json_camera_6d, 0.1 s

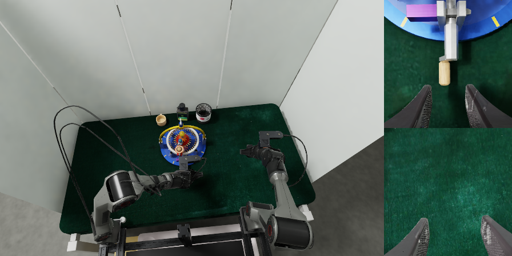R 287 94 958, 2 -6 100, 100 0 -2, 51. L -34 226 1031, -3 12 99, 100 -9 4, 33. Camera 1051, -1 -53 -85
{"right": {"position": [0.287, 0.094, 0.958], "rotation": [-0.005, -0.998, -0.057, 1.000, -0.004, -0.017], "gripper": 0.051}, "left": {"position": [-0.034, 0.226, 1.031], "rotation": [-0.094, -0.988, 0.121, 0.995, -0.089, 0.045], "gripper": 0.033}}

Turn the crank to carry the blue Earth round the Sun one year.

{"right": {"position": [0.281, 0.099, 0.958], "rotation": [-0.013, -0.999, -0.043, 1.000, -0.013, -0.006], "gripper": 0.052}, "left": {"position": [-0.034, 0.222, 1.030], "rotation": [-0.097, -0.989, 0.112, 0.995, -0.092, 0.048], "gripper": 0.033}}
